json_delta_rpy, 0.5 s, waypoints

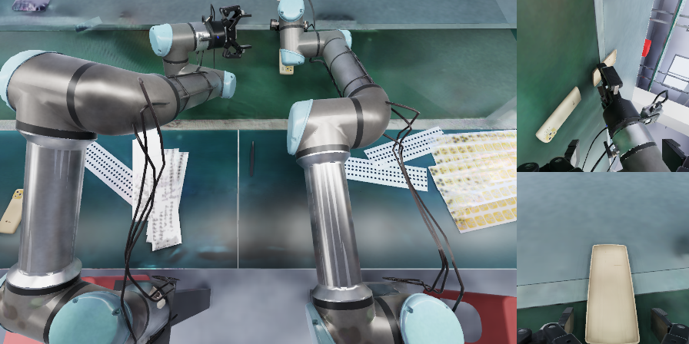R 1024 -113 17, 64 -8 -76, -12 -99 0, 82. L 845 35 157, 53 -79 -32, 50 -2 87, 87. Camera 76 0 769, 39 1 -92, 1 -100 -1

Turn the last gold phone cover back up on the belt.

{"right": {"position": {"x": 2.5, "y": -0.2, "z": -4.9}, "grip": 0.29}, "left": {"position": {"x": 0.0, "y": -0.1, "z": 0.0}, "rotation": {"roll": 0.0, "pitch": -0.1, "yaw": -0.1}}}
